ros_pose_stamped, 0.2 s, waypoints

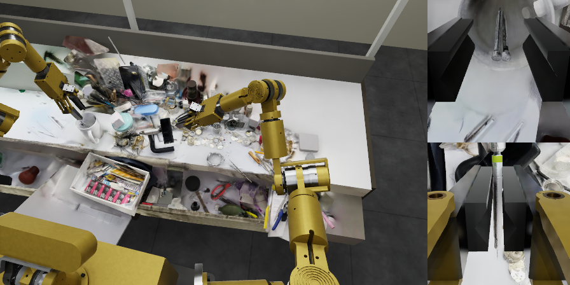R 530 -5 180, 7 68 -73, 100 -7 3, 6. L 510 398 146, 3 -15 -99, -98 -19 0, 33. Camera -43 -263 1099, 49 11 -87, 23 -97 0
right_pose: {position: {x: 0.5299, y: -0.0051, z: 0.1795}, orientation: {x: -0.677, y: -0.639, z: -0.275, w: 0.239}}
right_gripper: {position: 0.0062}
left_pose: {position: {x: 0.5101, y: 0.3982, z: 0.1465}, orientation: {x: 0.768, y: -0.636, z: 0.059, w: 0.051}}
left_gripper: {position: 0.0328}

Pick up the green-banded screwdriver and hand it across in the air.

right_pose: {position: {x: 0.5155, y: 0.0128, z: 0.2128}, orientation: {x: -0.662, y: -0.620, z: -0.310, w: 0.285}}
right_gripper: {position: 0.0000}
left_pose: {position: {x: 0.5103, y: 0.3982, z: 0.1465}, orientation: {x: 0.768, y: -0.635, z: 0.059, w: 0.050}}
left_gripper: {position: 0.0343}
